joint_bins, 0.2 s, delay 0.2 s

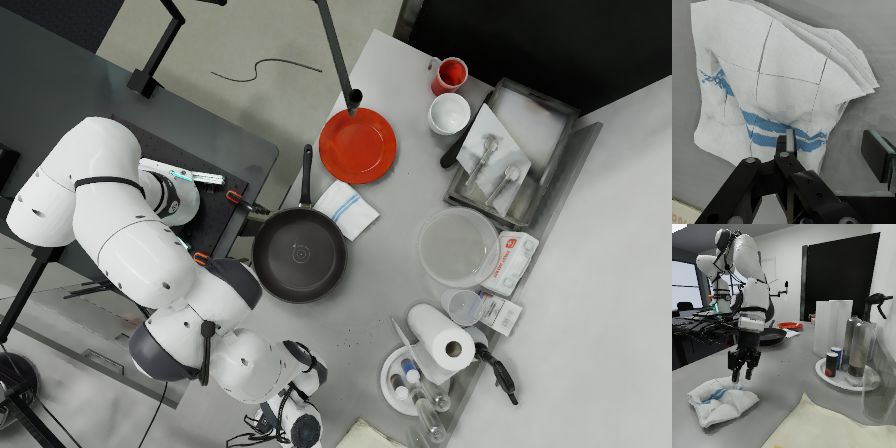R joints -11 73 -26 -80 7 158 -23, 595 -425 37, 0 -37 -93, 2 93 -37, 55. Camera 454 127 1080, -2 3 -100, 89 46 0

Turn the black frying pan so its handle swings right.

134 115 126 113 128 128 128 160
